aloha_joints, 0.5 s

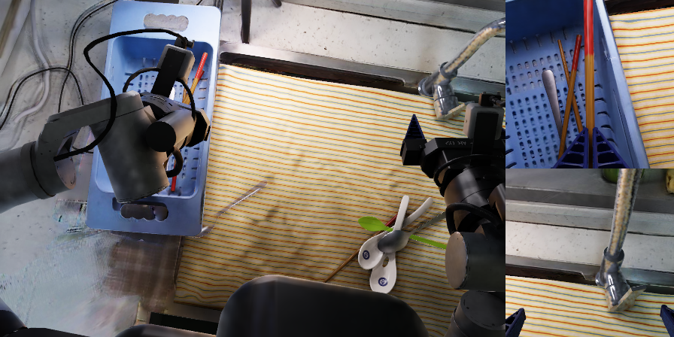R joints -10 -7 -7 -139 -15 86 -94, 436 -219 156, 81 13 -57, 16 -99 -1, 103. L joints -42 60 -41 -125 45 83 34, 403 185 90, 47 -7 -88, -16 -99 0, 6. Camera 133 29 1056, 20 3 -98, 16 -99 0
[-0.738, 1.051, -0.707, -2.190, 0.780, 1.448, 0.585, 0.05, -0.172, -0.114, -0.129, -2.431, -0.268, 1.508, -1.635, 1.00]

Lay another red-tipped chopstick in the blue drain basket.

[-0.622, 0.975, -0.803, -2.023, 0.593, 1.273, 0.593, 0.00, -0.172, -0.114, -0.129, -2.431, -0.268, 1.508, -1.635, 1.00]
